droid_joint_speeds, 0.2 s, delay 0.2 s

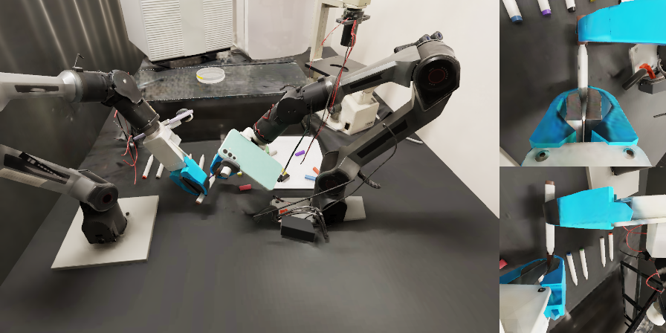R joints 67 58 -22 3 21 37, 128 4 53, 26 59 -77, 32 70 64, 9. L joints -39 57 -31 -34 58 129, 54 41 58, -11 -52 -85, -33 -79 52, 10. Camera -499 -22 569, 78 -8 -62, -11 -99 -1

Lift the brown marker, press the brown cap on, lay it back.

[-0.01, -0.01, -0.01, 0.03, 0.02, -0.03, 1.00, -0.01, 0.01, 0.00, 0.00, -0.01, 0.00, 1.00]
